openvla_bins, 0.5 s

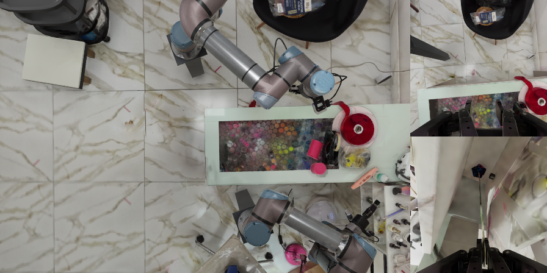R 893 346 2054, 70 -69 20, 9 36 93, 6. L 388 -178 1564, 4 -1 100, 100 8 -4, 43. Camera 1981, -4 1 -100

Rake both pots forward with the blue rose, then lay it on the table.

131 127 128 128 128 128 0 128 128 128 128 128 128 127
